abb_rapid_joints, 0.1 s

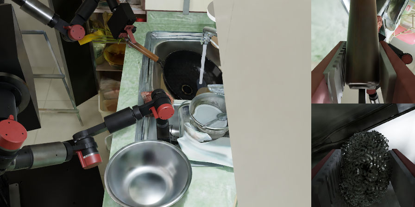R joints 144 -110 -74 -55 -31 101 13, 494 -222 -120, 8 -9 -99, -28 -96 7, 35. L joints -135 -102 53 -84 -40 125 -36, 496 248 62, 14 -90 -40, 44 -31 84, 21. Camera 182 -1050 1076, 21 66 -72, 95 -31 0
T_ROB_R: MoveAbsJ [143.8,-110.5,-73.5,-55.1,-31.4,100.9,13.5], vmax, fine, tool0;
T_ROB_R: g_MoveTo 34.6;
T_ROB_L: MoveAbsJ [-135.4,-102.0,52.7,-83.8,-39.8,124.9,-36.0], vmax, fine, tool0;
T_ROB_L: g_MoveTo 21.0;

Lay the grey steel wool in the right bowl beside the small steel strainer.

T_ROB_R: MoveAbsJ [143.9,-110.4,-73.5,-54.8,-31.4,100.8,13.5], vmax, fine, tool0;
T_ROB_R: g_MoveTo 64.1;
T_ROB_L: MoveAbsJ [-135.3,-101.9,52.8,-83.4,-39.7,124.7,-36.5], vmax, fine, tool0;
T_ROB_L: g_MoveTo 38.4;
